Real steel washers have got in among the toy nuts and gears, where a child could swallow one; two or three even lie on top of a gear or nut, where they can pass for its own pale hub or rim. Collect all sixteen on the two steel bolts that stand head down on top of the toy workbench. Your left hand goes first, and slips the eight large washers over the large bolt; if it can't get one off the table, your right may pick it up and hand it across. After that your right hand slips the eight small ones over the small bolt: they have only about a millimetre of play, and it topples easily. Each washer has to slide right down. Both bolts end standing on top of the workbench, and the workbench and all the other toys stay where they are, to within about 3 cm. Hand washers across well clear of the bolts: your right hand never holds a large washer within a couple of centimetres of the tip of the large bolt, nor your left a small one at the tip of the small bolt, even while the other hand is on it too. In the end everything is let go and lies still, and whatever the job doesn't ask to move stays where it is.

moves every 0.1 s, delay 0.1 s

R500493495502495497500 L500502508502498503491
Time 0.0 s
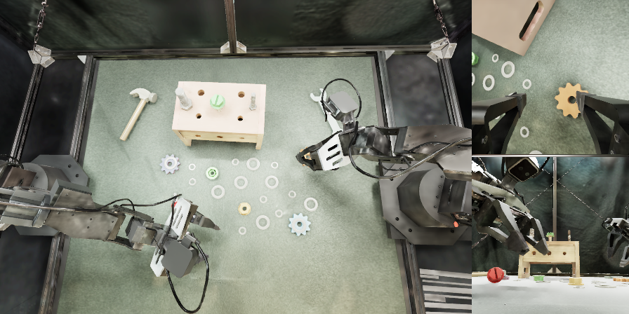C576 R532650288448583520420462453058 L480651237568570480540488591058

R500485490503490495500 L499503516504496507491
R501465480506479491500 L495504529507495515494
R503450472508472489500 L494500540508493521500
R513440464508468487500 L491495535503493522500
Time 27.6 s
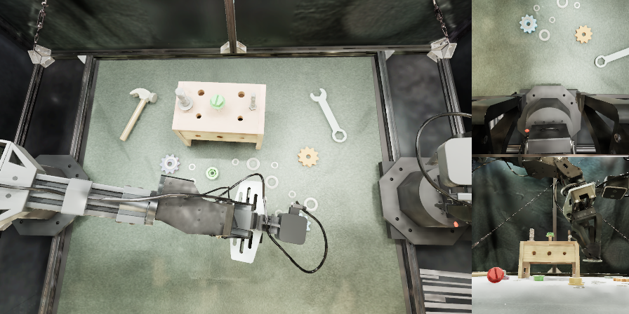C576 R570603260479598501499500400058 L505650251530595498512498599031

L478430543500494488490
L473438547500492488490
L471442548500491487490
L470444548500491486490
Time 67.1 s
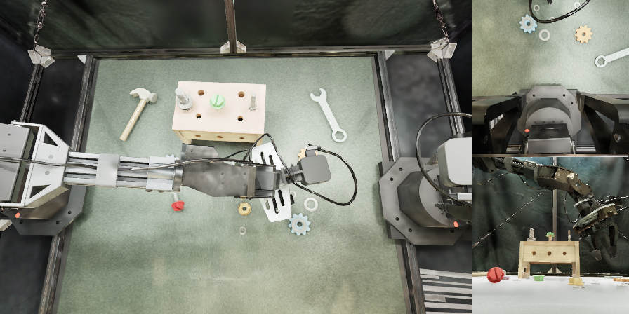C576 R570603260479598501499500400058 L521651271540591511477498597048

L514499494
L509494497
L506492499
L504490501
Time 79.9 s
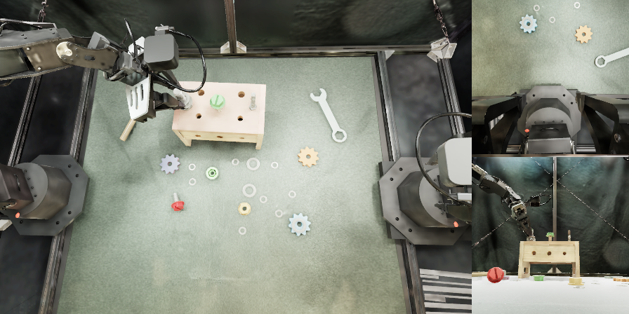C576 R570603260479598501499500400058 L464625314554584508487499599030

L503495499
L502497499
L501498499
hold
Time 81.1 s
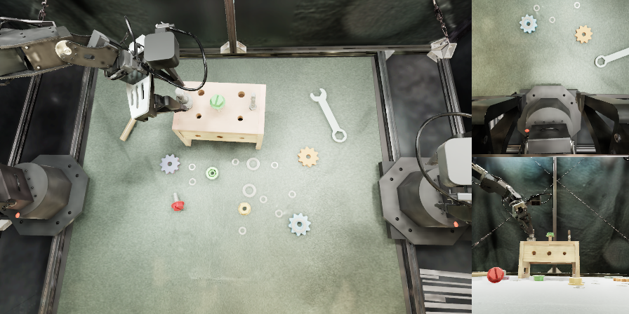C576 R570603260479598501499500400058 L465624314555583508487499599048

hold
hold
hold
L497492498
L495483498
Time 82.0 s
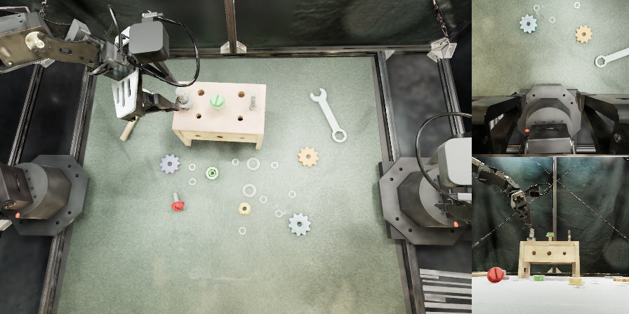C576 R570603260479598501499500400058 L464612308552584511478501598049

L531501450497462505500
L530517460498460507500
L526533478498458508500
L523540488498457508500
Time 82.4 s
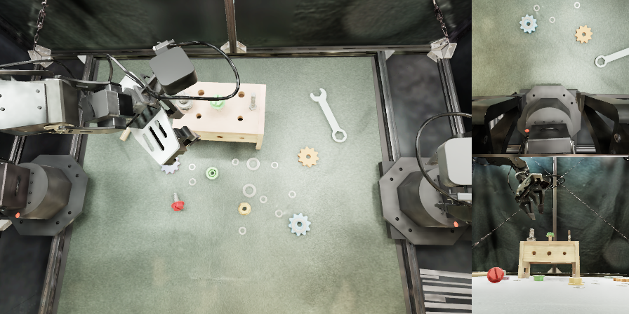C576 R570603260479598501499500400058 L472614292539589525437505577049

L521546493498456508500
L521549494497456508500
L521552493497460508500
L521552492497464507500
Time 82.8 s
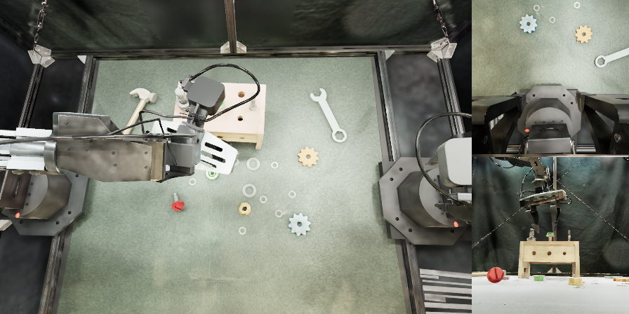C576 R570603260479598501499500400058 L479632287509593535403500525049

L517543493499478505500
L513533495500490503500
L510521497
L508514498
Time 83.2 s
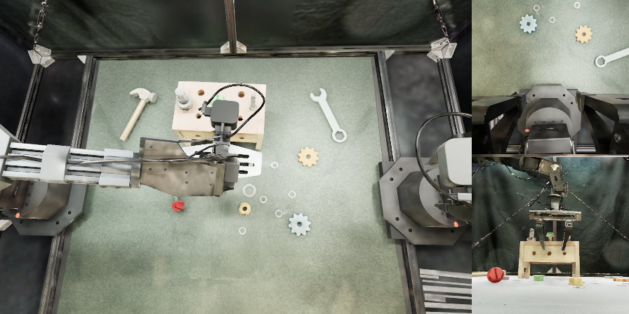C576 R570603260479598501499500400058 L484644284498594534400496506049

L505507500
L503502500
L502500501
L501500502
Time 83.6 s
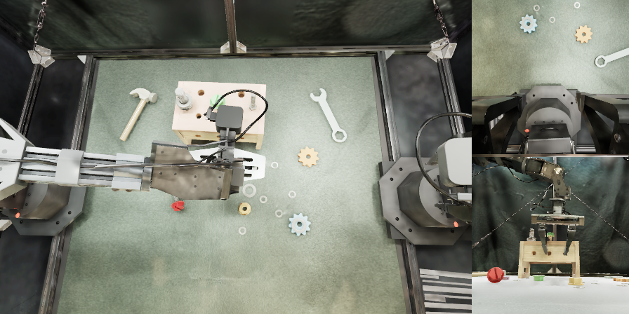C576 R570603260479598501499500400058 L485647283498594534400496505049

L500499502
hold
hold
hold
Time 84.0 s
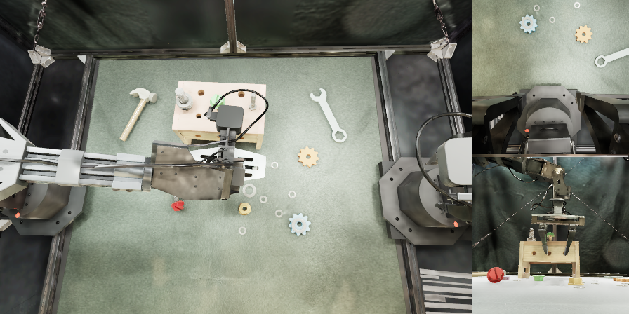C576 R570603260479598501499500400058 L485647284498594535400496505049

hold
L504504495
L507507491
L514514480
L519518474
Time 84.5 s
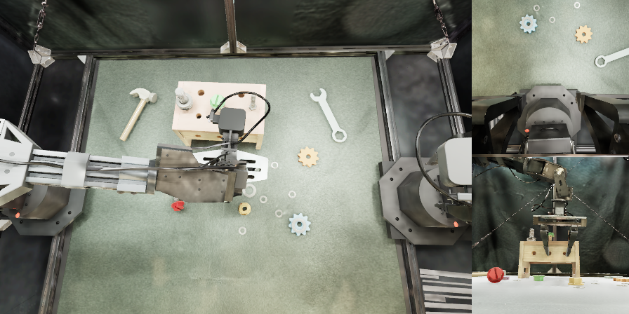C576 R570603260479598501499500400058 L488649281498594535400497505049

L522523469
L521524468
L516522477
L511519485
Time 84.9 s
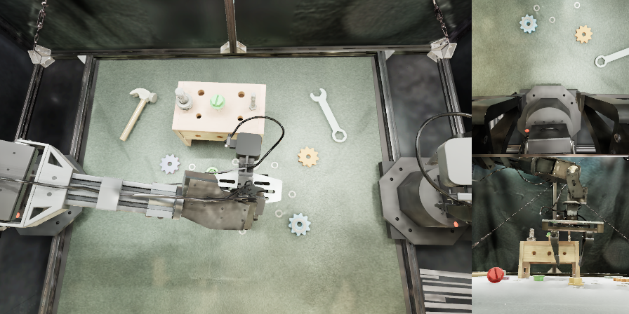C576 R570603260479598501499500400058 L494656272498593536400496505049

L505515493
L502512497
L501510499
L501509499
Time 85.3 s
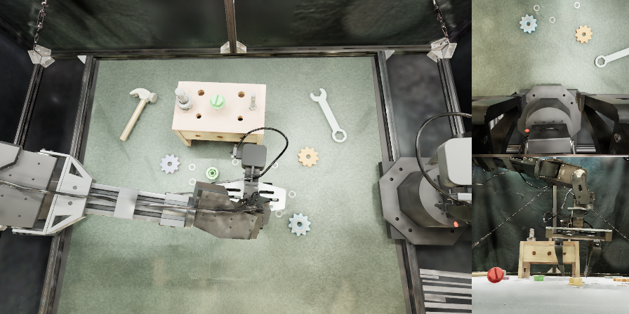C576 R570603260479598501499500400058 L496662270498593535400496505049

L500508499
L499507500
L498506500
L498505500
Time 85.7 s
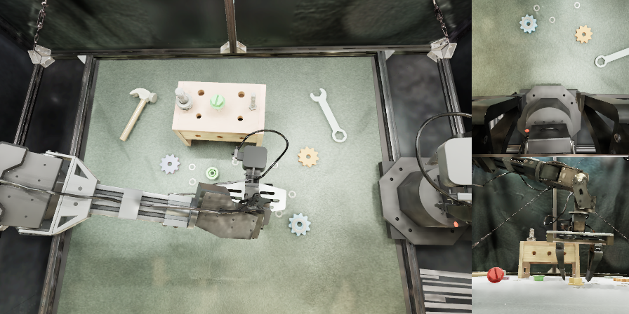C576 R570603260479598501499500400058 L497664269499594535400497505049

L497504500
L497502501
L497501501
L497502501
L497502501
L497502500
L497502500
L498502500
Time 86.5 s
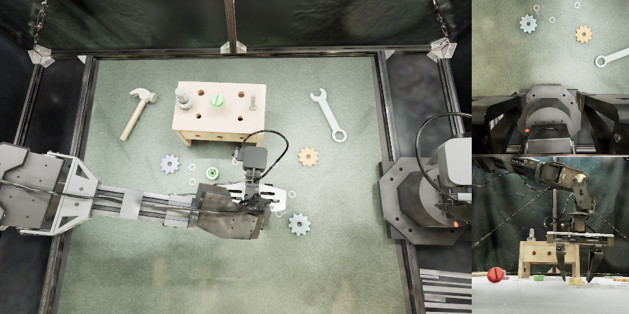C576 R570603260479598501499500400058 L497665269499593536400497505049

L498501500
L498501500499500500472
L497502500499500500472
L497501499499500501483
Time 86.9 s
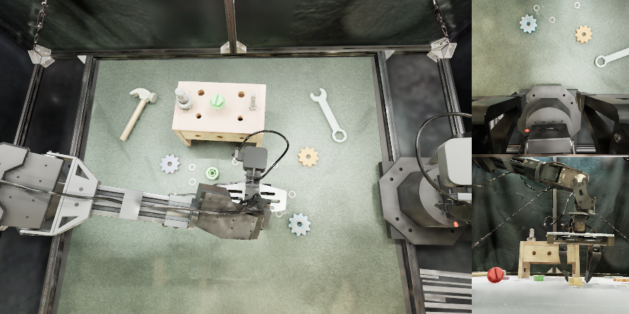C576 R570603260479598501499500400058 L497665269500594535400498506030

L497502500500500501492
L498501500500500501492
L499501500500500501492
L498501501
L498502500
L498502500
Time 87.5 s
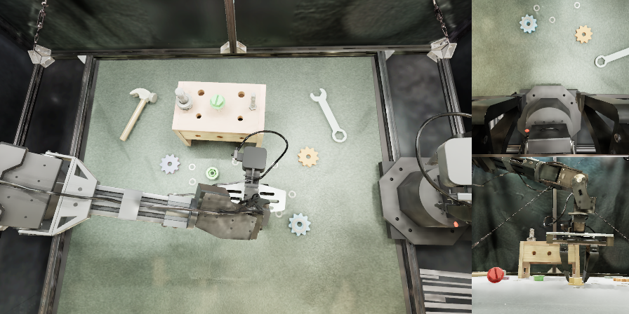C576 R570603260479598501499500400058 L497665269499594535400497506030

L498502500
L498502500
hold
L499496500
L499491500
L497479501
L498467503500502499490
L495445510502512495490
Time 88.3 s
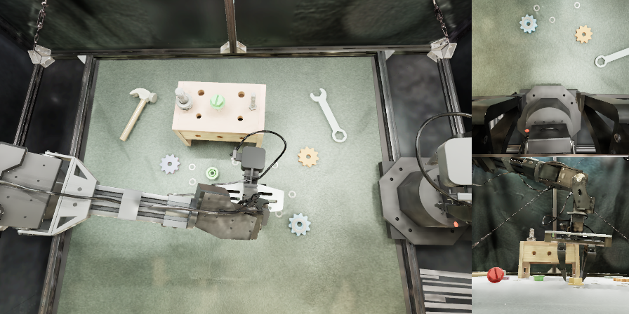C576 R570603260479598501499500400058 L494662269496593535400493506030

L490430517503522492490
L485424523505533490490
L481425528507539489490
L480429529508542489490
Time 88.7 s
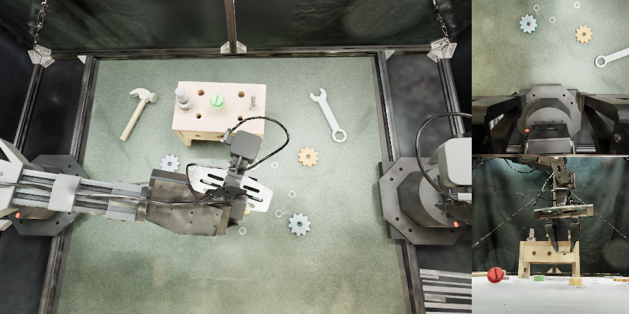C576 R570603260479598501499500400058 L489641275515592537409498542030

L480433529508543489490
L479435529507543489490
L477435528507542488490
L473442535506539488490
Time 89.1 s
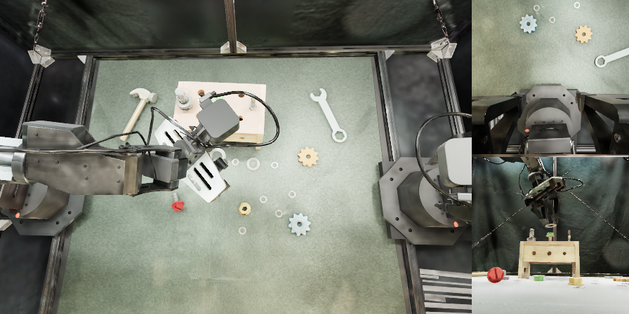C576 R570603260479598501499500400058 L482619285543586527447500585030

L468449541505536489490
L465469551503527491490
L463484557501517492490
L470500550499507494490
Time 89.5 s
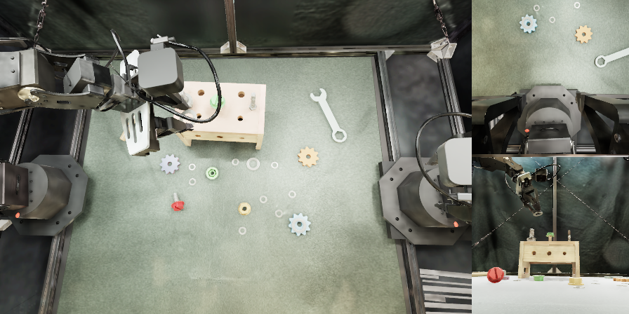C576 R570603260479598501499500400058 L470607300558580511487496599030

L477507541498501496490
L489511525498499497490
L495512516498498498490
L500511511
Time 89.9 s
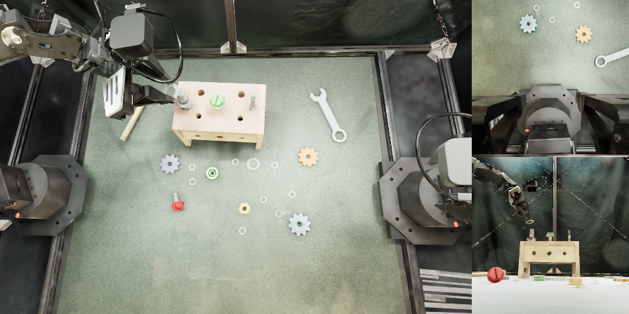C576 R570603260479598501499500400058 L463610310561579509489498599030

L502511509
L503508507
L503504506
L503502506
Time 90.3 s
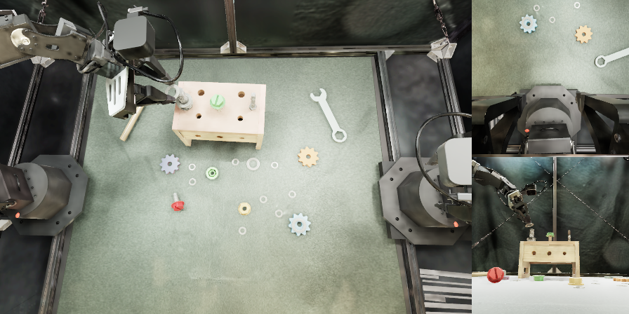C576 R570603260479598501499500400058 L463613311561579508488499599030

L503501505
L503501505
L503501505
L502500505
L501499503
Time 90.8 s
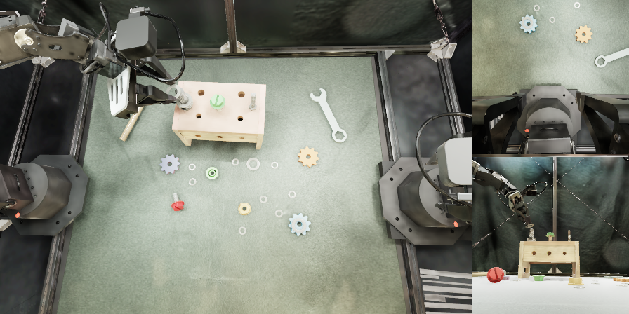C576 R570603260479598501499500400058 L463614312561579509487499599030

L501498502
L501498501
L501498501
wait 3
L501498500
hold
hold
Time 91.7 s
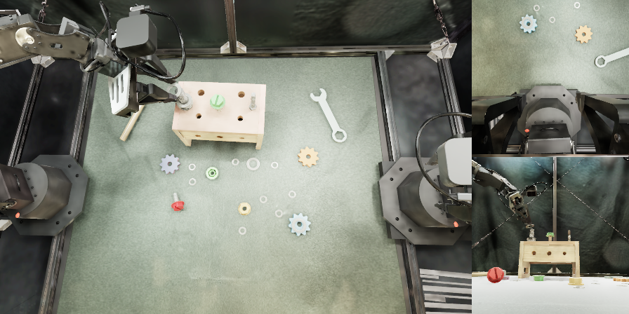C576 R570603260479598501499500400058 L463613313561579509487499599030

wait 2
L501502502
L501504503
L501504502
L501504502
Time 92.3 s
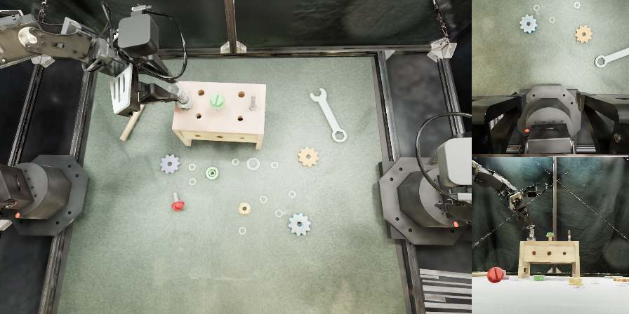C576 R570603260479598501499500400058 L464614313561579509487499599030

L501504501
L501503500500499501490
L500503500
L501503499
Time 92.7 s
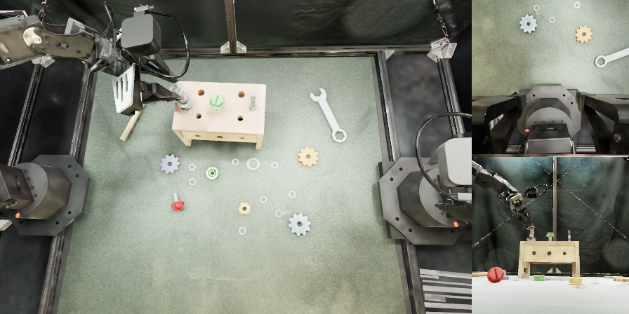C576 R570603260479598501499500400058 L464615314561579510486499599030

L502503499
L502503498
L503503498
L503504498
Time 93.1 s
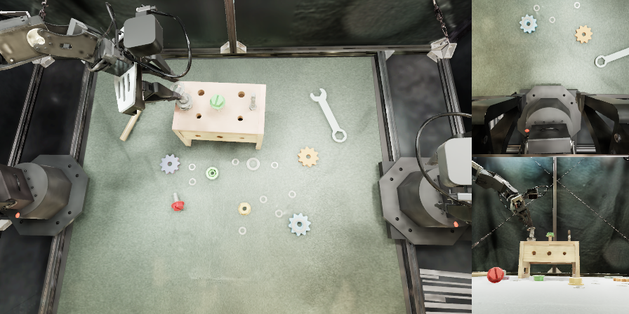C576 R570603260479598501499500400058 L464616315561579510485498599030

L502505497
L502505497
L501507496
L500509497499501502490
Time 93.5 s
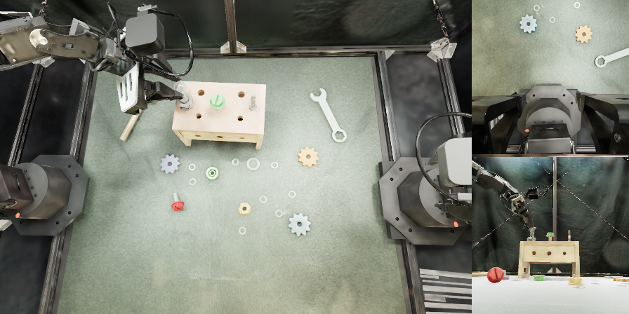C576 R570603260479598501499500400058 L465616315562578511485498599030

L500512496499502503490
L499512495499503503490
L499509495500502503490
L499509495499501506490
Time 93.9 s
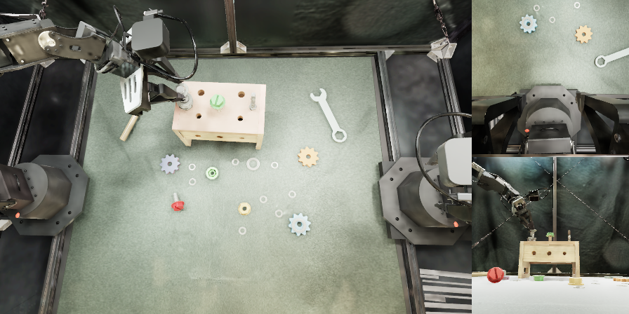C576 R570603260479598501499500400058 L466618315560579510486498599030

L499511495498501509490
L500508495499502508490
L500507496499502508490
L501507497499501510490
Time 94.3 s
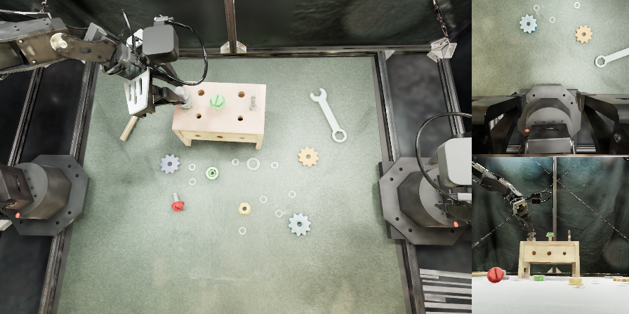C576 R570603260479598501499500400058 L465622315552585508487499599030

L500507497499501509490
L500503497500501505490
L500501497
L500499497
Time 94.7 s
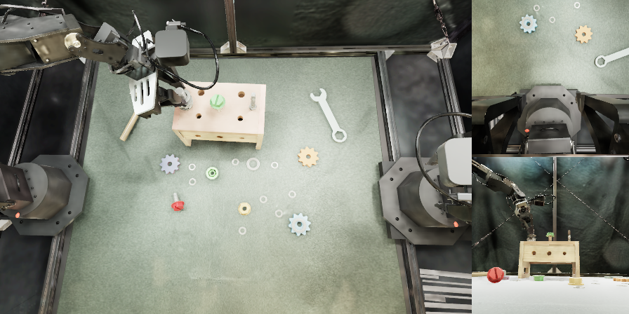C576 R570603260479598501499500400058 L465624315546588507487499599030

L500499498
L500500497
L500500498
L500500498
L500499499
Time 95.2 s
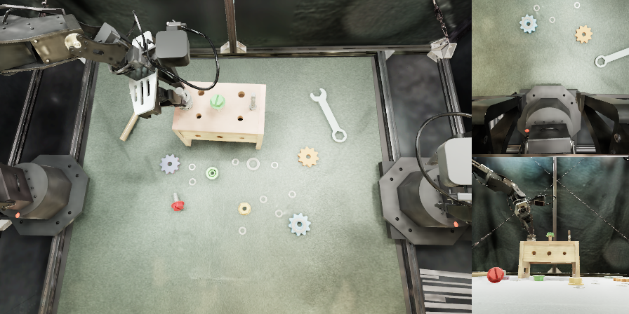C576 R570603260479598501499500400058 L465624315546589507487498599030

hold
L500499499500500500520
L501499499500500500520
L500499499500500499514
